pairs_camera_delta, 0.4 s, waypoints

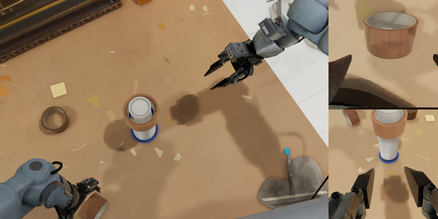R 126 -78 995, -69 47 55, -37 -88 29, 42. L -214 279 1044, 20 42 88, 54 -80 26, 101. Camera 1190, 0 -31 -95

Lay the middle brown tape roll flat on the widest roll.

R: position x=+0 y=+0 z=+0 rotation rx=+0.0 ry=-0.1 rz=-0.1 grip=-1 | L: position x=+2 y=+26 z=+74 rotation rx=-0.1 ry=+0.1 rz=+0.0 grip=+1
